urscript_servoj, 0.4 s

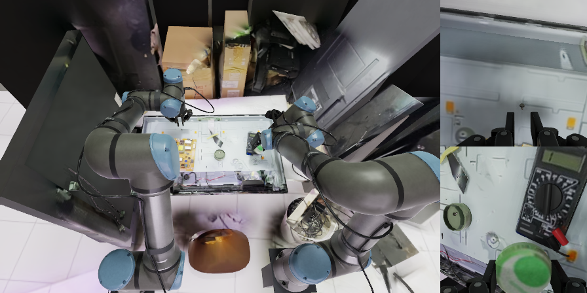R joints -79 -103 -115 -52 119 3, 501 -213 144, -6 46 -88, 11 -88 -47, 54. L joints -91 -122 -85 -63 91 -10, 670 160 117, 1 0 -100, 15 -99 0, 19. Camera -88 6 1106, 53 -4 -85, -3 -100 2
servoj([-1.3752, -1.7989, -2.0023, -0.9023, 2.0702, 0.0602]) # right
rq_move(97) # right
servoj([-1.5939, -2.1335, -1.4873, -1.1052, 1.5836, -0.1747]) # left
rq_move(199) # left

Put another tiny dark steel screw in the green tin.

rq_move(214) # right
servoj([-1.5966, -2.1491, -1.4996, -1.0777, 1.5847, -0.1755]) # left
